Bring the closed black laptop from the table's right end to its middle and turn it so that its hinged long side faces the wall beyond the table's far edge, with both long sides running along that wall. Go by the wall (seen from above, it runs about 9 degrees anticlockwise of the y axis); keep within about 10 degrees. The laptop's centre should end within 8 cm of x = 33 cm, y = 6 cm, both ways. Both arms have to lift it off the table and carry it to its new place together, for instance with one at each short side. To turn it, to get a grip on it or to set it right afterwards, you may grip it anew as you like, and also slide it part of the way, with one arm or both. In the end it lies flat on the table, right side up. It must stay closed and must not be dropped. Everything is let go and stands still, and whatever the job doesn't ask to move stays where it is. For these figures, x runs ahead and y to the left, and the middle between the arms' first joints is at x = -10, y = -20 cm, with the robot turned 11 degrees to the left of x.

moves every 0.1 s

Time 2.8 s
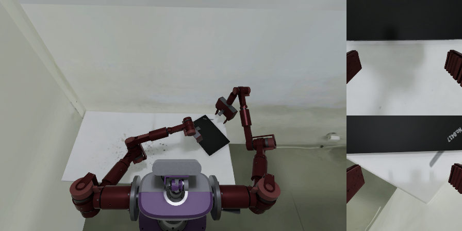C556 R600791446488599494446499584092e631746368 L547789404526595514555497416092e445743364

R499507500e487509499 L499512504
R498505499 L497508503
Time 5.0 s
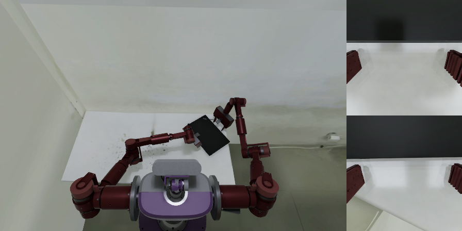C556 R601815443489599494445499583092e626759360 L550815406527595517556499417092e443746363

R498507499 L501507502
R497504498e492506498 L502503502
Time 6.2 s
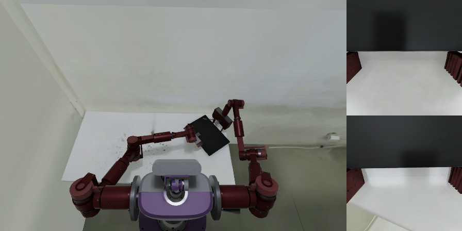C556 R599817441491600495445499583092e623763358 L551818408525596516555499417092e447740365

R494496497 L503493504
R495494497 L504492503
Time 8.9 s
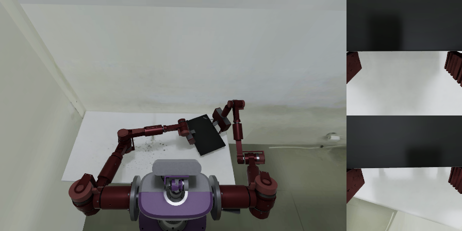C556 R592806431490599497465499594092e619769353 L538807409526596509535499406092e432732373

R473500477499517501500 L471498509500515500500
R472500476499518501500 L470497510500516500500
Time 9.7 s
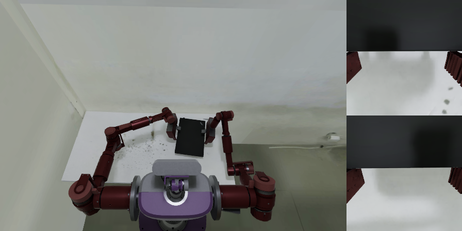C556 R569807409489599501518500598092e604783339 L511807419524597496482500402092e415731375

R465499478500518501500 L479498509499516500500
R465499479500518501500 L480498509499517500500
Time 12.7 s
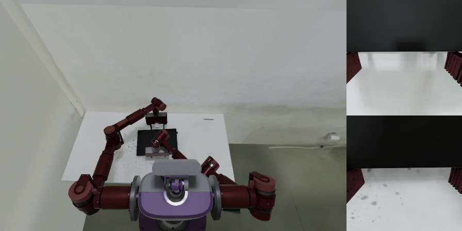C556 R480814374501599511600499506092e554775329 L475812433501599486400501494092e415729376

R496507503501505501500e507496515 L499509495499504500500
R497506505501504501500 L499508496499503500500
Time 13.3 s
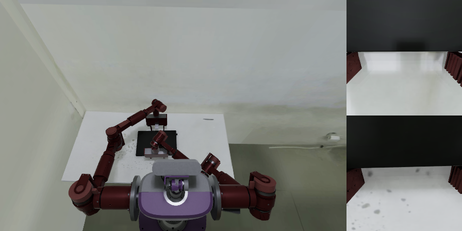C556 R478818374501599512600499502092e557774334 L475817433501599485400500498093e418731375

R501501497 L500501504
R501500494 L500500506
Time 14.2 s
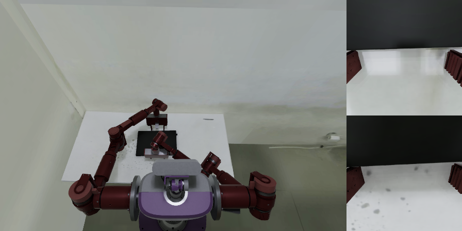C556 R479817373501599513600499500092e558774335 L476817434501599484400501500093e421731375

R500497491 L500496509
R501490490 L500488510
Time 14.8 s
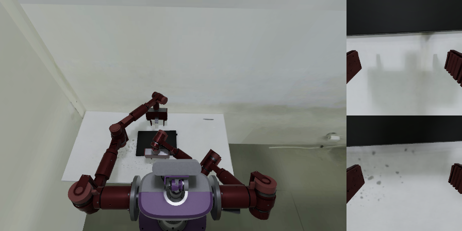C556 R482804368501599513600499499092e558771340 L475803439500599483400500501093e424723377

R509458500 L495457501
R506467500e499485517 L496466501
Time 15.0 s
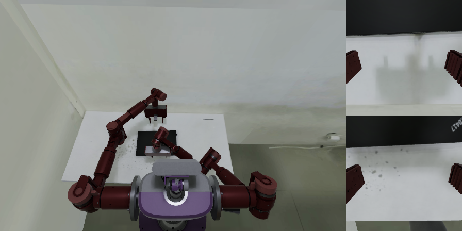C556 R483795368501599513600499499092e557768342 L474794439500599484400500501093e421719378

R503477500e501487516 L497477501
R502488501 L498488501
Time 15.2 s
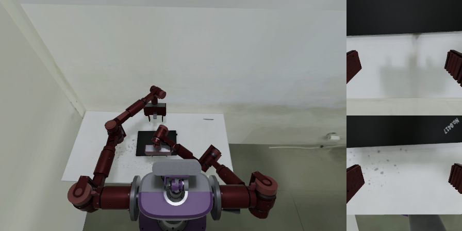C556 R483792368501599513600499500092e557766345 L473791439500599484400500501093e420717378

R501497501 L500497501
hold
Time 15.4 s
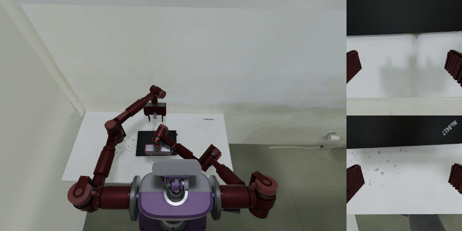C556 R484790368501599514600499500092e557765346 L473790439500599484400500501093e420717378

hold
hold
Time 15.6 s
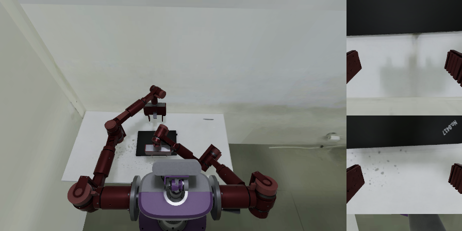C556 R484790368501599513600499500092e557765346 L473790439500599484400500501093e420717378

hold
hold
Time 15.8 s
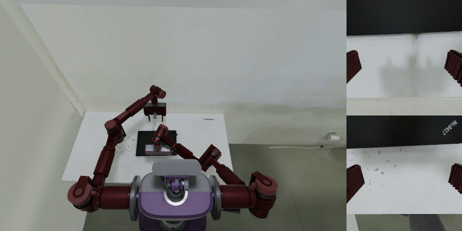C556 R484790368501599513600499500092e557765346 L473790439500599484400500501093e420717378

hold
hold
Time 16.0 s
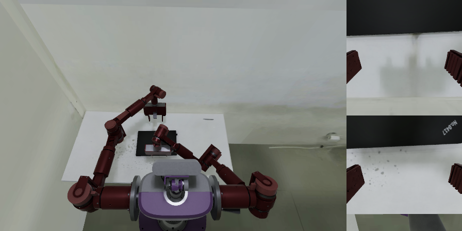C556 R484790368501599513600499500092e557765346 L473790439500599484400500501093e420717378

hold
hold
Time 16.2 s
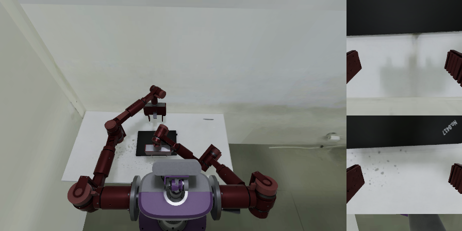C556 R484790368501599513600499500092e557765346 L473790439500599484400500501093e420717378

hold
hold
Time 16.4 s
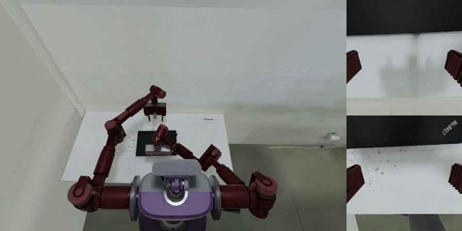C556 R484790368501599513600499500092e557765346 L473790439500599484400500501093e420717378

done
